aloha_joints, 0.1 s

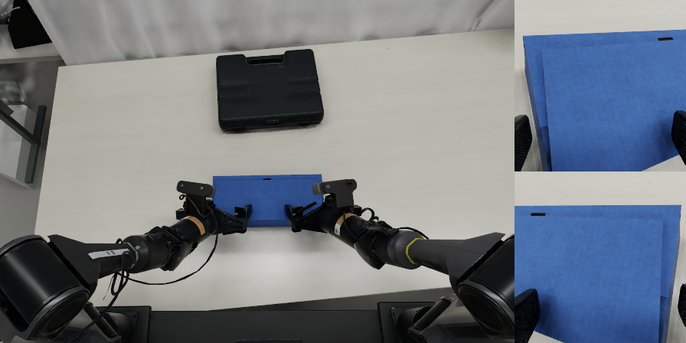R joints 33 94 -20 -1 -22 30, 255 -106 61, 55 42 -72, 25 -91 -34, 99. L joints -43 97 -23 -11 -24 -24, 256 80 63, 56 -42 -72, -25 -91 34, 99. Camera -2 1 868, 39 1 -92, -1 -100 -2
[-0.759, 1.698, -0.401, -0.189, -0.423, -0.415, 0.99, 0.583, 1.638, -0.347, -0.020, -0.390, 0.526, 0.99]

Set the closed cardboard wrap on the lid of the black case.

[-0.784, 1.706, -0.439, -0.230, -0.418, -0.382, 1.00, 0.612, 1.640, -0.375, 0.022, -0.395, 0.499, 1.00]
